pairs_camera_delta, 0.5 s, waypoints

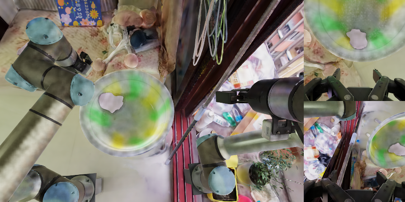R 236 -23 462, -9 -10 99, -99 9 -8, 88. L -313 -116 714, -7 23 97, -49 84 -24, 78. Camera 1362, 5 -40 -92

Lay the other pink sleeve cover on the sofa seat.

L: position x=+92 y=+61 z=+66 rotation rx=+5.5 ry=-7.6 rz=-20.7 grip=+1
